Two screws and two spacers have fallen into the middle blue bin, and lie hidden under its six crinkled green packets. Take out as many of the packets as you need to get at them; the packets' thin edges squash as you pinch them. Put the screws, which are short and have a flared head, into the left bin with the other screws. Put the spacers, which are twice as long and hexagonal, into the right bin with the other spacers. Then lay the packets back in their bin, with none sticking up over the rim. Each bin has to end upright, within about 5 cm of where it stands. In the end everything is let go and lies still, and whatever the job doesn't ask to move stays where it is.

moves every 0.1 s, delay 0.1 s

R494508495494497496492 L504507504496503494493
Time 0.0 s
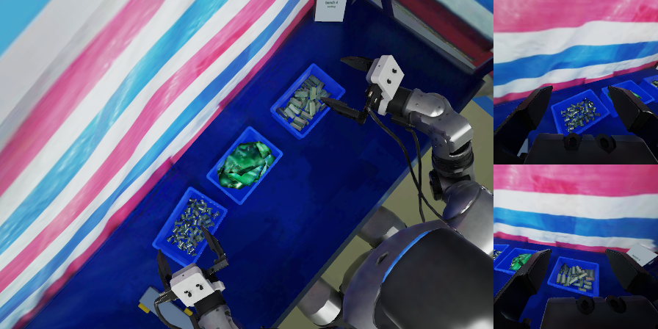C581 R537676319415530544547504588082e595685274 L469680247454531583587497549082e516690192

R488516489488494492492 L509513509492505488493
R483521485484492488488 L513518512489508483488
R484524484483491487492 L515520512488508482491
R485525484482491486488 L515522511488508481487
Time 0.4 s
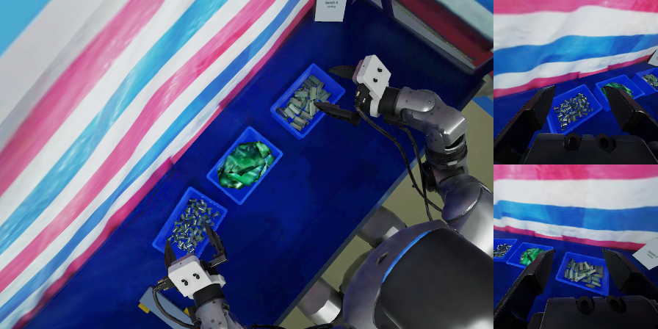C581 R533680316415542533541512590069e592684278 L472683250464543583589489544070e512688194

R485526484482491486492 L515521511488508481491
R485525484483492487488 L515520511488508481488
R485524482482491487492 L519517513490510480492
R484520483483491489488 L518516513491509482488
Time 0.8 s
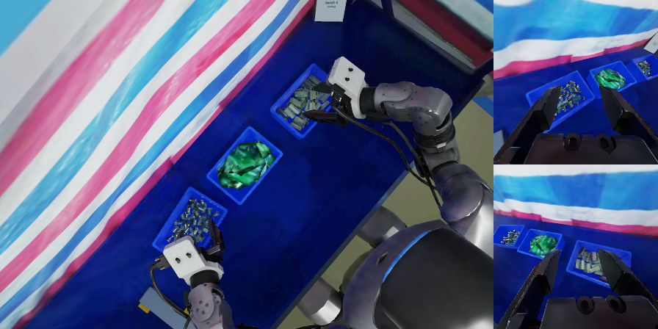C581 R528689311421560515535524590054e587680285 L476691253481561577589477540055e504683195

R486517485485492491491 L514514511492508485491
R489515488488494492495 L512511509493506487495
R494508493493496495500 L507506505496504492500
R494505495495497496492 L505503504497503494492
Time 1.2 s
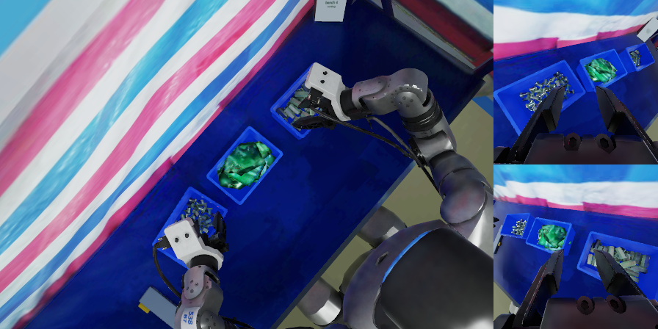C581 R523695306428570497531535588044e584676289 L480696257499570571587466535045e499678197

R494504496495497497492 L503501504498502495492e492489497
R493503496495497497500e500489509 L503501505498502495495e491487497
R494503496495497498500e502488510 L504501505498502495500
R493501496495497499500 L504500507499503495500
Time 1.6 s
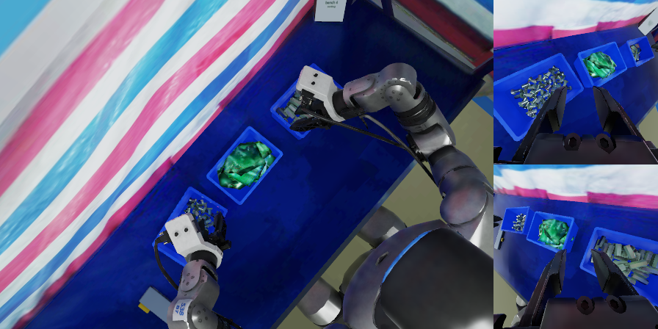C581 R522698305433573491530539587037e582674291 L482699257506574567586462535037e497675197

R491501495495497499500 L502499506499502495500
R493500497496498499500 L501500504499502496500e493489499
R495498499 L499499502e494490496
R497496501e501494504 L500497503
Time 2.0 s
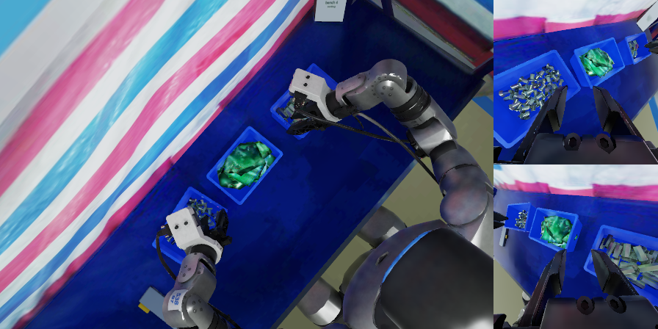C581 R520700303435575484529543585037e582672293 L483701258511576564584459534037e495673198

R497495502e502494504 L501494505
R496494501 L498493503
R496494501 L497493503
R497493502 L497493502
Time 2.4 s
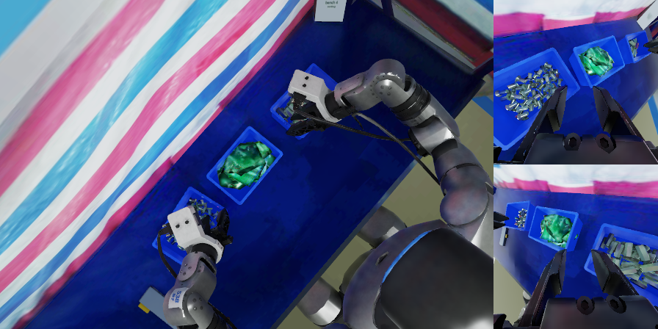C581 R520701302436575484529543585037e582671294 L484701258513576564584458533037e495673197

R497493502 L497493502
R497494503 L496493502
R497494503 L496493502
R497494503 L497493502
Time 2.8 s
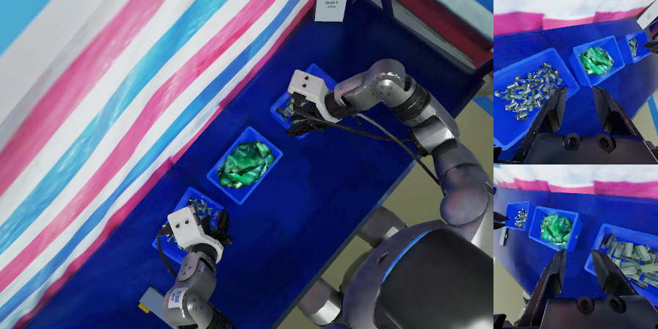C581 R520700302436575483529544585037e582671294 L484701258513576564584457533037e495672197

R497494503 L496494502
R497494503 L496494502
R498495503 L497493502
R498495503 L496493502
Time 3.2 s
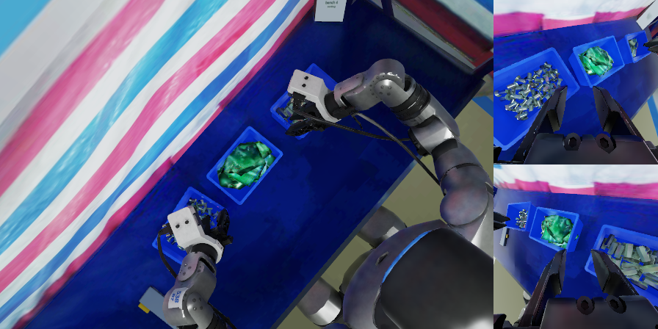C581 R520700302436575484529543585037e583669295 L484701258513576564584457533037e495672197

R498495502e508488507 L496493502
R498495502e515476513 L497493502
R497495500e517468515 L496494502
R494497495e510474511 L496494502
R495498496 L497493503
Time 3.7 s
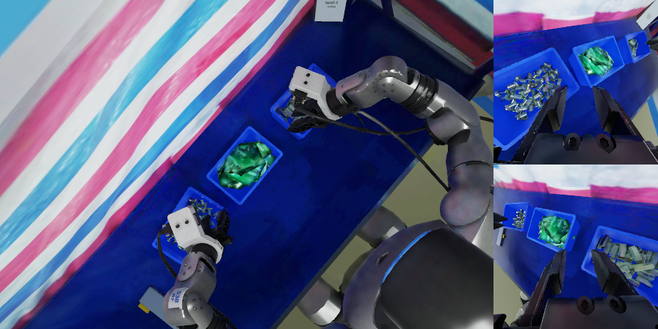C581 R521700304436576486529541586037e587663298 L484700259514575564584457533037e495672197

R495497496 L495494502
R496495499 L496494502
R497494502 L497493503
R497494503 L496494502
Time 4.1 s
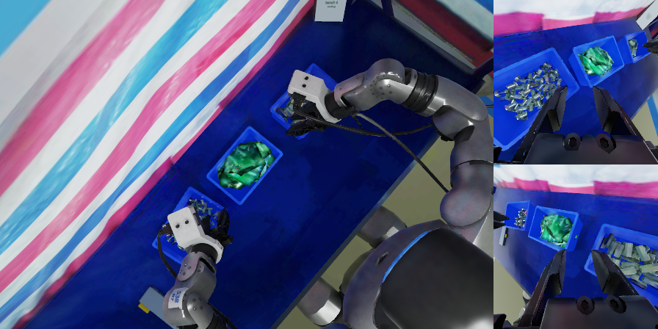C581 R520700302436575484529543586037e588661299 L484701258513576564584457533037e495672197

R497494503 L496494502
R497494503 L497493502
R497494503 L496494502
R497494503 L496494502
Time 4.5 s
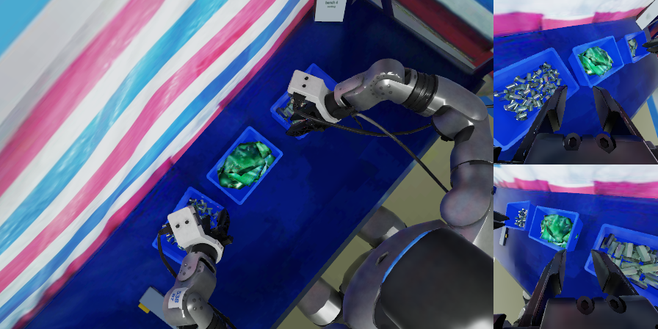C581 R520700302436575483529543586037e588661299 L484701258513576564584458533037e495672197

R497494503 L497493503
R497494503 L497493503
R497494503 L497493502
R498494503 L497493503
R498496502 L497493503
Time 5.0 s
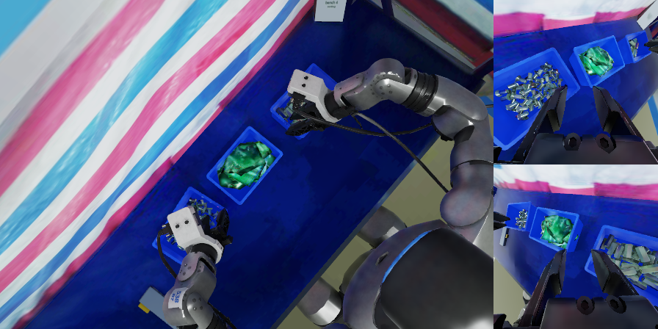C581 R520700303435575484528543586037e588661299 L484701258513576564584458533037e495672197

R499497501 L497493502
R499498501 L497493502
R499498501 L497493502
L497494502
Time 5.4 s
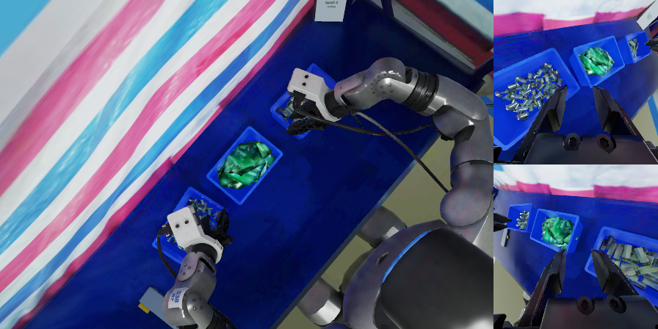C581 R520699303435574484528543586037e588661299 L484701258513576564584457533037e495672197

L497494502
L497494502
L496494502
L496494502
R488503493502498496514 L496494502
R476507485504497491514 L496494502
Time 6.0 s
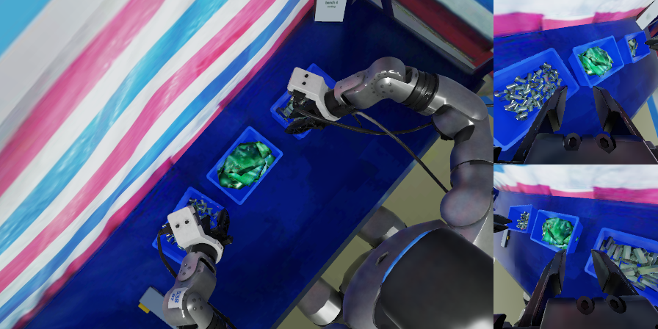C581 R519699303435574485528543586039e586661299 L484701258513575564584457533037e495672197

R473510481504497489508 L496494502
R475514481504497487516 L497494502
R474514481504497486515 L497495502
R475513482504497487508e455503487 L497495502
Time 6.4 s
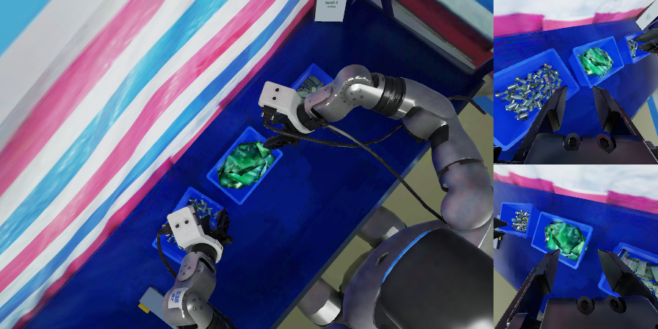C581 R506700296445582486528534590064e571661297 L484700258512576564584458534037e495672197

R477516483504498487515e455500483 L498495502
R475517485506498487514 L498495502
R476514490507498488507 L497495502
R488527495505499491500 L497495502
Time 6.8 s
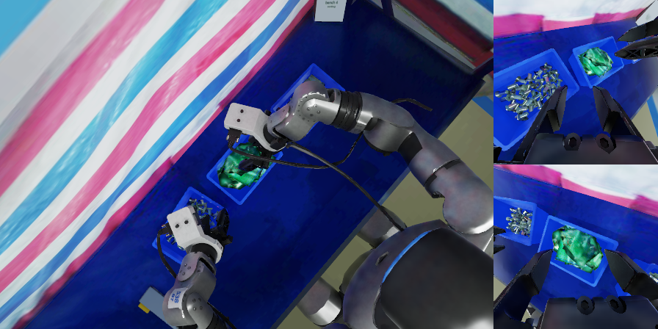C581 R497703289455588487528528592078e557661293 L484700259513575564584457533037e495672197

R497537501503500494500 L497495502
R500535501503500497500 L497495501
R502528500503499498500 L497495501
R502516500 L497495501
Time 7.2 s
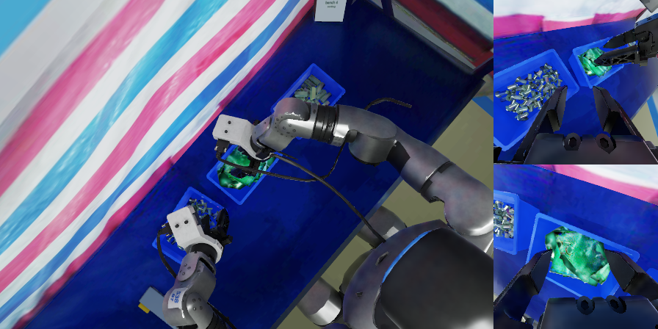C581 R495713287460591488531525592078e551660288 L484700259513575565584457533037e495672197

R501508500 L497495501
R501505499 L497495501
R501504499 L497495501
R502503500 L497495501
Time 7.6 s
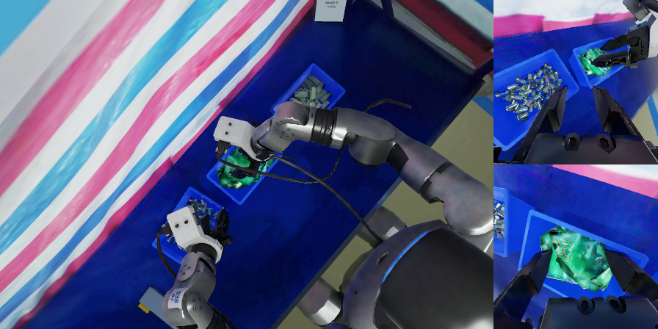C581 R495716287460591488531525592078e551661288 L484700259513575565584457533037e495672197

R502503500502498499460 L498496501
R501502500502498499460 L500498501
R501502499502498499460
R501502499502498499460
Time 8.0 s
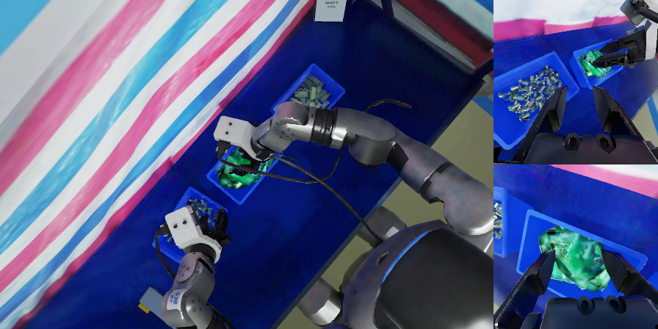C581 R495716288460591489531525592066e551661288 L483699259512575565584458533037e494672197

R500491499502498499460
R500480500
R499459498
R497444496
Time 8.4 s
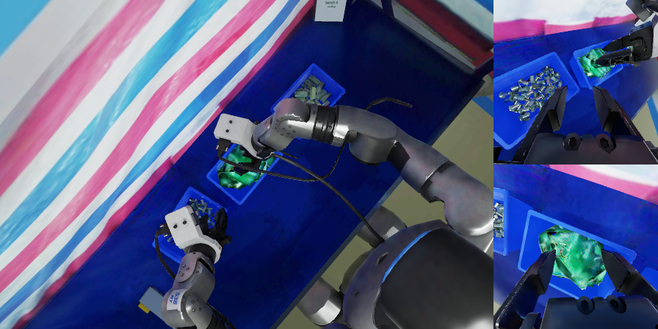C581 R495712289462592491531522592066e551660288 L483699259512575565584458533037e494672197

R498459494
R499481494
R500496496
R499498498
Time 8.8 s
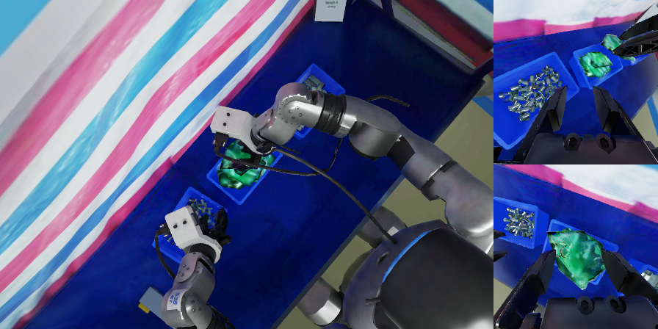C581 R495700288461592490530523592066e550655290 L483699259512575565584457533037e494672197

R499498498
R499499498
R499499498
R499499498
R499499498
R499499498
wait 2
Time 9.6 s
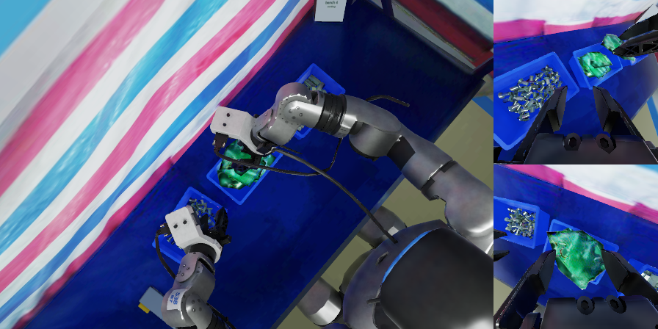C581 R495700288461592490530523593066e551656290 L483699259512575566584457533037e494672197

hold
R514500499503499506490
R529499499506499512490
R529495497506498515490
R525487494507497517490
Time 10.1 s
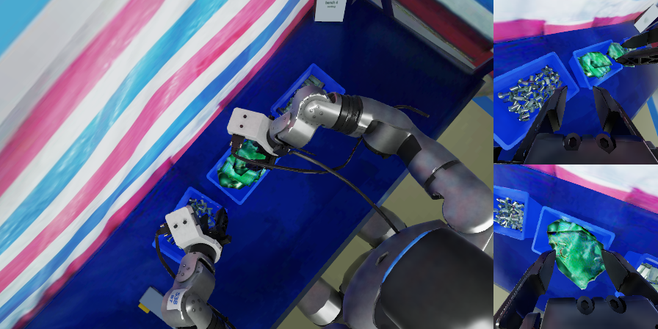C581 R504702289455589494528520594066e563665293 L483699259512575566584457533037e494672197

R528489496507498517490
R530493498507498516490
R529492498507497513490
R531493501507497510490
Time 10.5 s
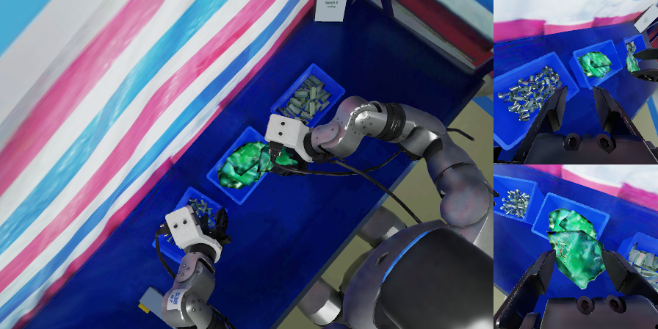C581 R515701288441581498522518596066e580672292 L483699259512575566584457533037e494672197

R536495501507497507490
R526496501505498505490
R527497501505497503490
R532499501504497500490
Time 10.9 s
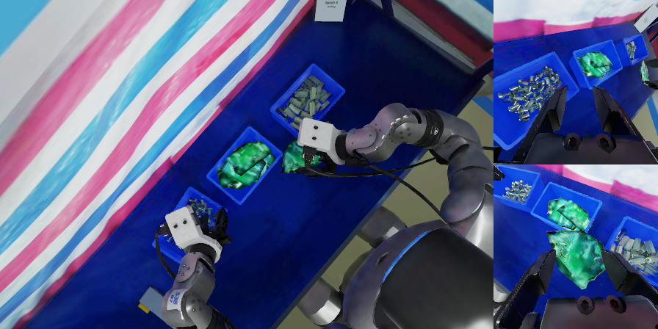C581 R525700287436577500518515597066e593673290 L483699259512575566584457533037e494672197

R541502502505497498490
R528500502504497499490
R526508503505498497490
R528516502506498495490
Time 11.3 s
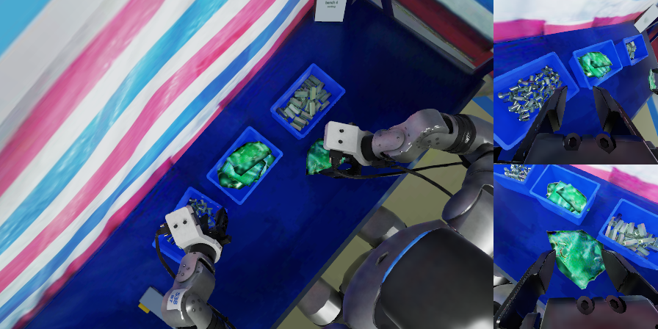C581 R538701287438578501513510599066e605669286 L483699259512575566584457533037e494672197

R532521502506498494490e529487485
R519527503507499493490e515494491
R508534502507499492490
R504537498505500492490
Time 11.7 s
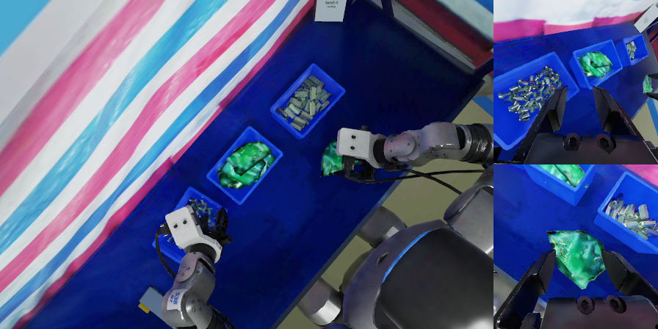C581 R545709287444583504511502599066e610668283 L483699259512575566584457533037e494672197

R507538500504501492490
R507537500503501493490
R505526500502501495514
R505515499501501497514
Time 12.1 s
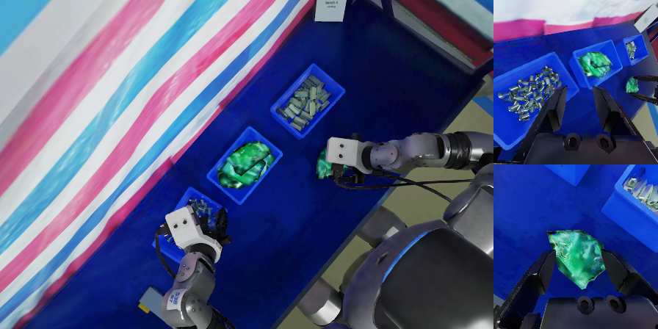C581 R545721287450586509512497599067e608671282 L483699259512575566584457533037e494672197

R505506499501500499512
R505504499
R506504498
R506504498
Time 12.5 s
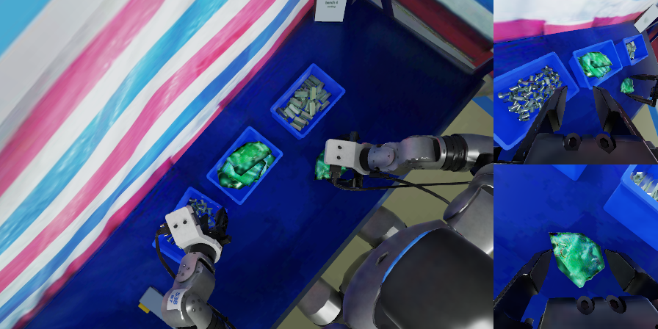C581 R545721288450586509512496599079e608672282 L483699259512575566584457533037e494672197

R506504498
R504492498498501499493
R503480499497502500493
R498462502493504505466
R492451506489505510469
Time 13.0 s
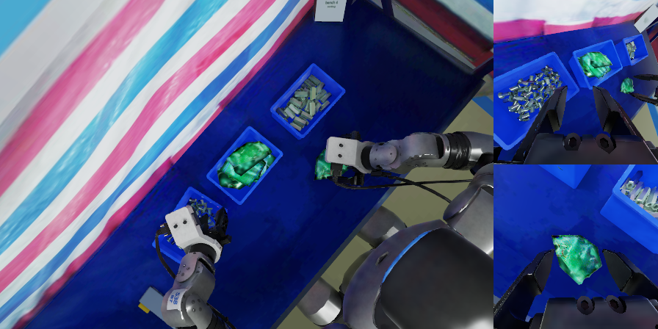C581 R544714288447585508514500599060e607671284 L483699259512575566584457533037e494672197

R484458511486506509473
R478470514485507507488e483491520
R482485513486507503494e484492517
R481495514485507501500
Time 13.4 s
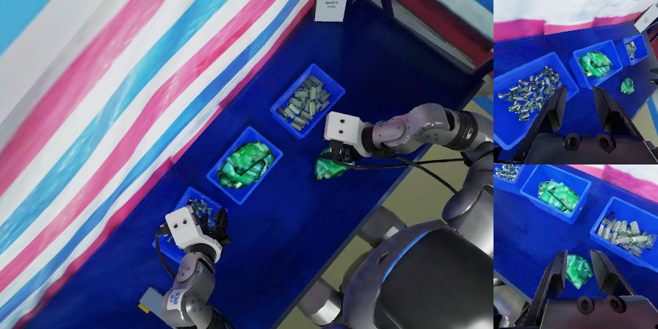C581 R536700293438578500519515597033e602669289 L483699259512575566584457533037e494672197

R477501516485506500500
R476503517485506500500
R488507510489505498500
R491507509491504498500
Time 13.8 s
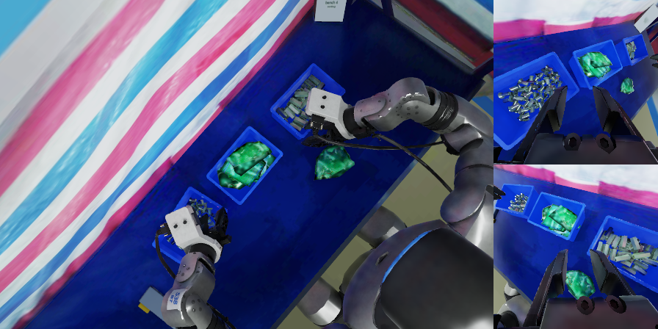C581 R527698297435576492522529593032e594667294 L483699259512575566584457533037e494672197

R491505509493503498500
R489504510493503499500
R493505509494504498500
R495505508495503499500
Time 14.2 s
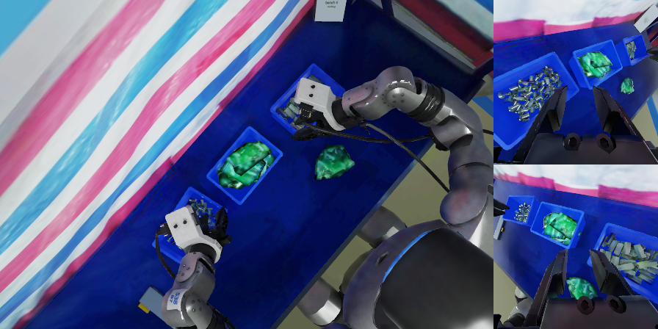C581 R522698300435575487525537590032e589667296 L483699259512575566584457533037e494672197

R496504507496503499500e495494504
R496504506496502499500
R495503505496502499500
R495502505496502500500
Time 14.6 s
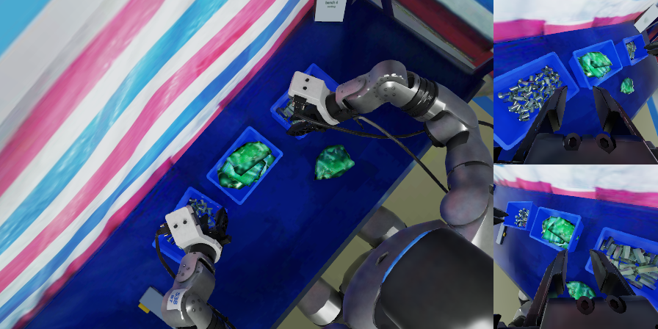C581 R520698302435575486526540588032e587665297 L483699259512575566584457533037e494672197

R496503504497502500500
R499503504
R500503503
R501502502
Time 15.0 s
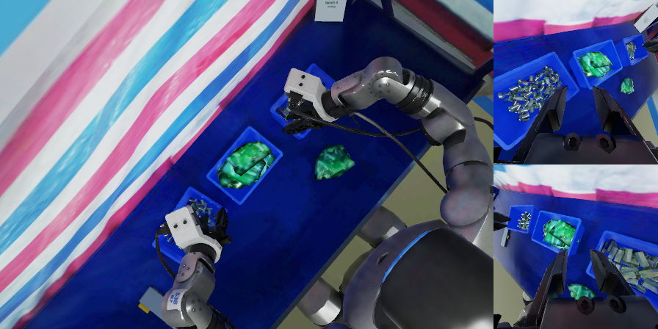C581 R518698302435574484527543586032e585665297 L483699259512575566584457533037e494672197

R501502502
R501502502
R501502502
R501502502
R501502502
R501502502
R501501501
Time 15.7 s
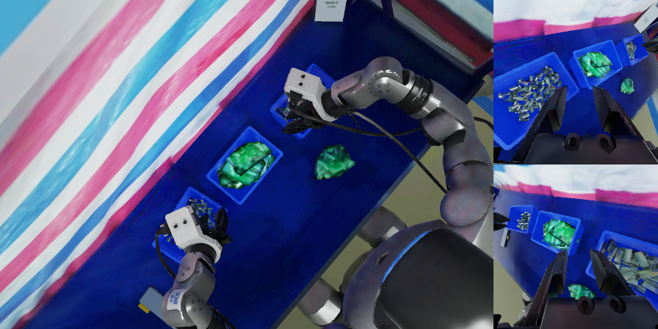C581 R518699303435574484527542586032e585665297 L483699259512575566584457533037e494672197

hold
hold
R489504492501497498518
R477508484503493495518
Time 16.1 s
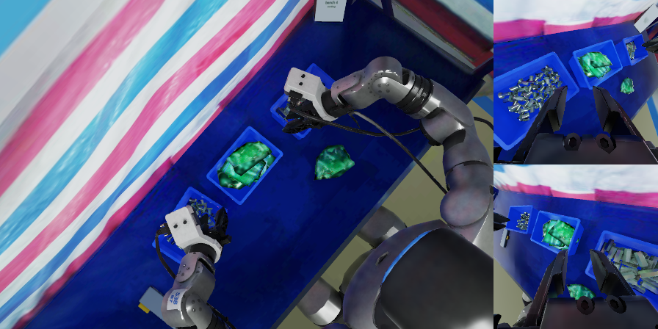C581 R517699302435574484527543586040e582665297 L483699259512575566584457533037e494672197

R474510482505492494510
R476513483506492492515
R475514481506491492514
R475512483506491493507
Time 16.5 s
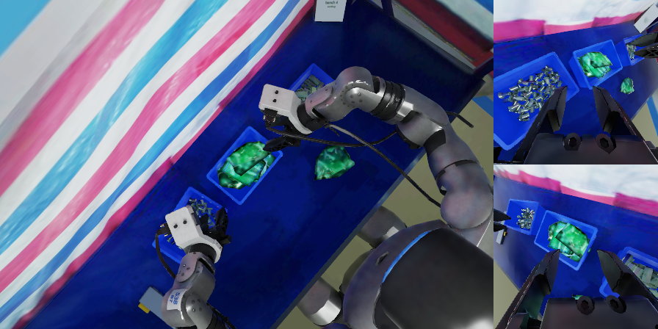C581 R507701295440578481520538591059e573665296 L483699259512575566584457533037e494672197

R477515484506492493514
R475517483506492493513
R476516485505492494507
R487526494504496495500
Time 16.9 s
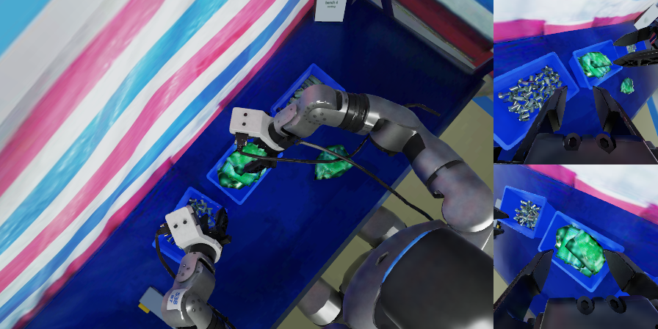C581 R497705287448582478511532594076e561663293 L483699259512575566584457533037e494672197

R496537502503499497500
R498529503
R499520502502498500500
R500514500501497500500
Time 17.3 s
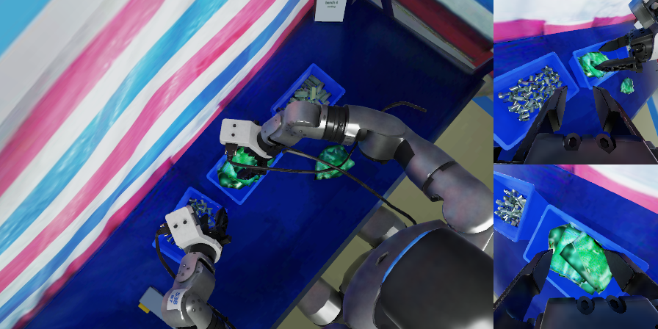C581 R495715286451584479510530595076e556664290 L483699259512575566584457533037e494672197

R502509498501490500500
R504504498500485500500
R508501498501480499500
R509501499501478499500
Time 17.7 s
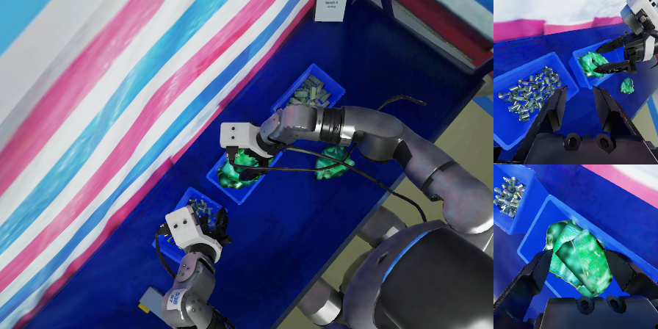C581 R496716285454584471496531595076e554662290 L483699259512575566584457533037e494672197

R510502500501476499500
R510503502501476499500
R509504504502477498489
R508505505504478498489
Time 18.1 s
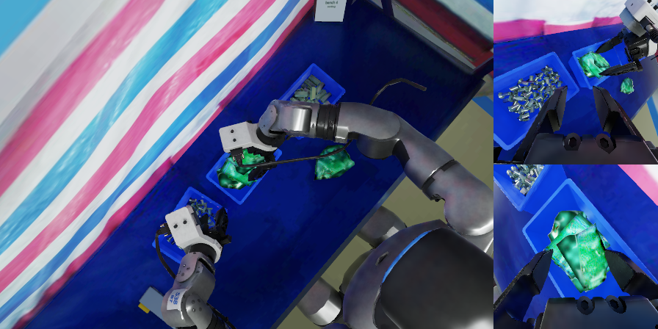C581 R498716285462583459473532591074e552660290 L483699259512575566584457533037e494672197

R507505506504485498460
R507505505503491498460
R505504503502496498460
R504503503502498497460
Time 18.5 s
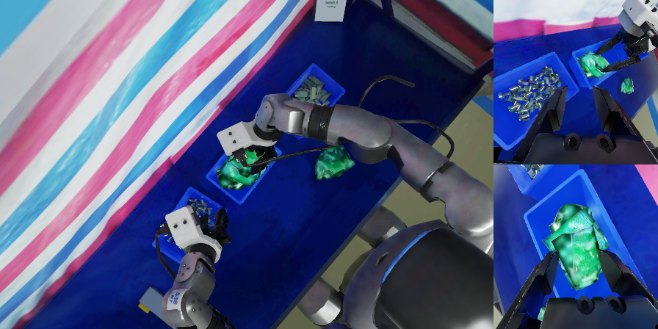C581 R499716285468583455458530585055e549658288 L483699259512575566584457533037e494672197

R504491502502499497460
R504479502502500498460
R503457498
R501440497
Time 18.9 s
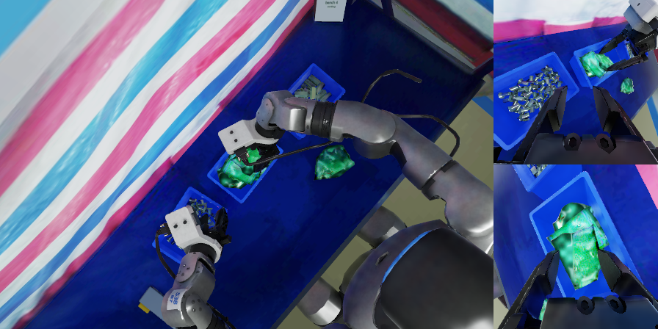C581 R500710287470585456458530586054e551655290 L483699259512575566584457533037e494672197

R500457495
R500481494
R500496497
R499497499
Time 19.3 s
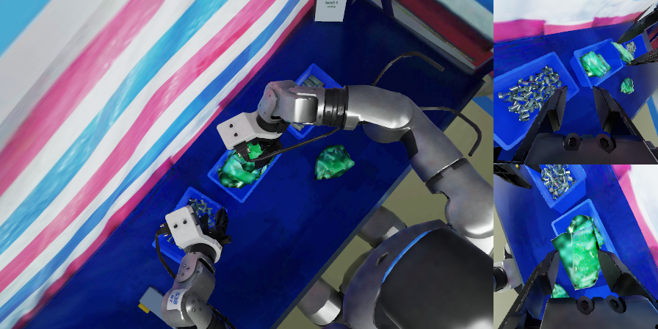C581 R501700286471585457458530586054e553650294 L483699259512575566584457533037e494672197

R498497499
R498497501
R499497501
R499497501
R498497500
R499497501
R499497501
R498497501
R498497501
R498497501
R498497501
R498497501
R511498493503504502490
R523498485505507504490
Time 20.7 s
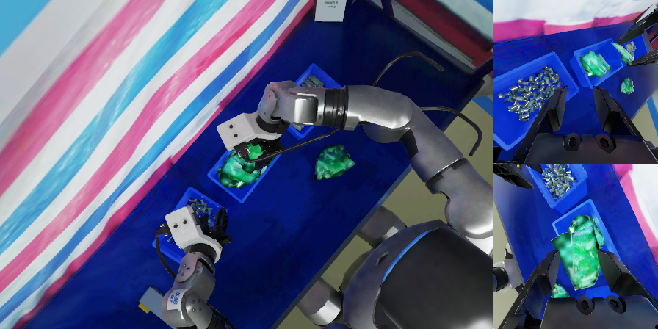C581 R501701286470586458460528587054e556651295 L483699259512575566584457533037e494672197

R529497477505507505490
R527494473505506506490
R528493476506507507490
R528493479506507507490
